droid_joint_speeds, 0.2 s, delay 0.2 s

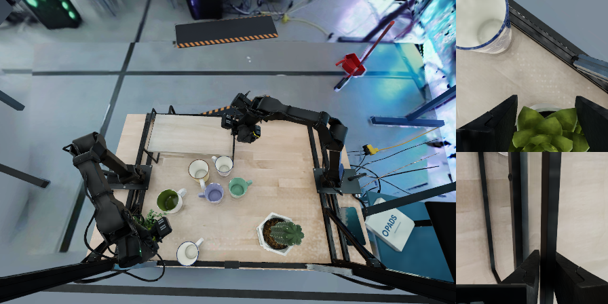R joints -25 116 103 -50 -12 -110, 182 1 172, 1 48 -88, 4 88 48, 7. L joints -61 85 65 -49 -3 -5, -286 292 146, -28 -20 -94, -57 82 -1, 46. Camera -253 20 932, 41 0 -91, 2 -100 0

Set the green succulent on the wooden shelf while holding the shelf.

[0.00, 0.00, 0.00, 0.00, 0.00, 0.00, 1.00, 0.01, 0.02, -0.01, 0.01, 0.01, 0.01, 1.00]
